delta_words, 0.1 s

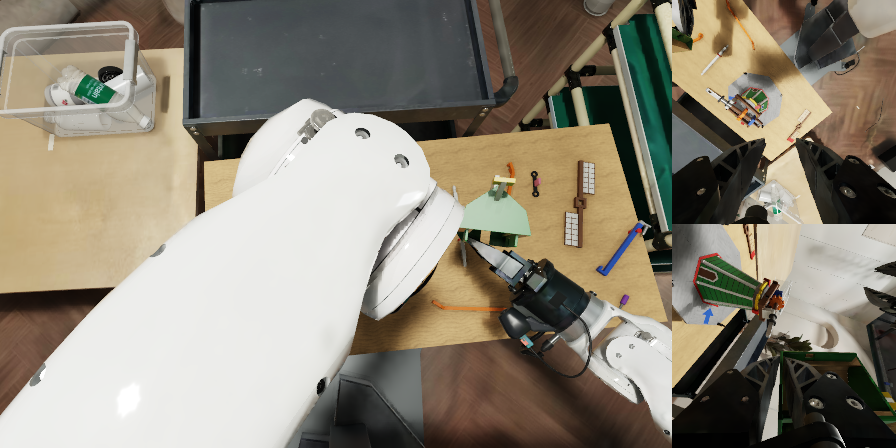R 213 575 118, -75 11 65, -28 -95 -17, 3. L -22 445 71, -12 99 3, -60 -4 -80, 34. Camera 861, 0 97 24, 100 0 0

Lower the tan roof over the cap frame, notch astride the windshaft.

R left 24 down 6 near 7 tipaway 7 ccw 2 tipright 5 close 3 L left 7 up 2 tipnear 1 ccw 9 tipright 4 open 1
